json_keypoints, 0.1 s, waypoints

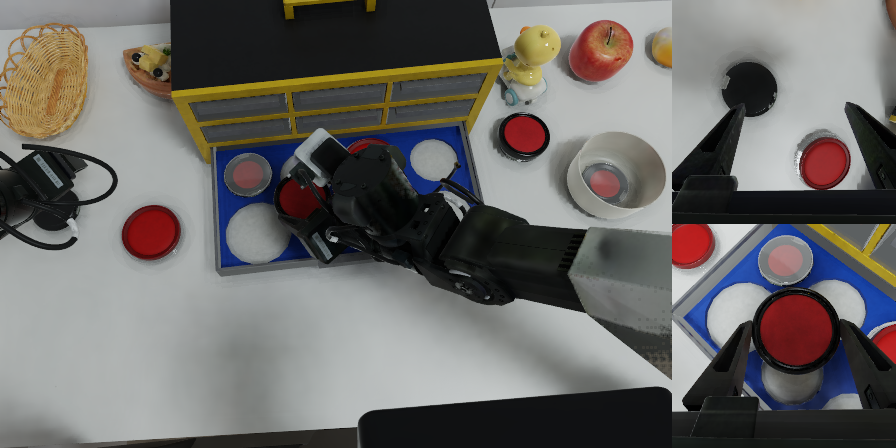R 314 69 81, 53 59 -61, 71 -70 -6, 67. L 351 373 81, 51 2 -86, 45 -86 25, 79. Camera 74 50 656, 34 -2 -94, -7 -100 0
{"right": {"points": [251.1, -1.5, 154.3, 283.2, 100.0, 83.7, 345.3, 38.9, 78.1]}, "left": {"points": [289.2, 370.6, 184.3, 373.2, 330.2, 94.0, 328.6, 414.9, 68.9]}}

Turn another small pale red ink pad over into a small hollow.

{"right": {"points": [261.7, -17.9, 153.7, 294.3, 74.3, 75.2, 349.2, 26.8, 75.8]}, "left": {"points": [283.4, 373.0, 163.6, 372.7, 354.1, 71.5, 331.8, 443.4, 66.1]}}
